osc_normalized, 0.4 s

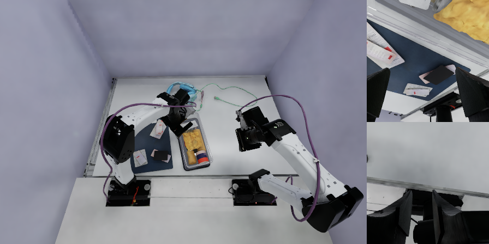R 154 -244 152, 29 6 -96, 21 -98 0, 29. L 276 91 104, 10 -14 -99, -76 -65 1, 96. Camera -114 37 846, 51 0 -86, 0 -100 0

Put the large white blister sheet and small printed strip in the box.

[0.000, 0.000, 0.000, 0.000, 0.000, 0.000, 0.42, -0.197, 0.300, -0.023, -0.011, -0.026, 0.451, -1.00]
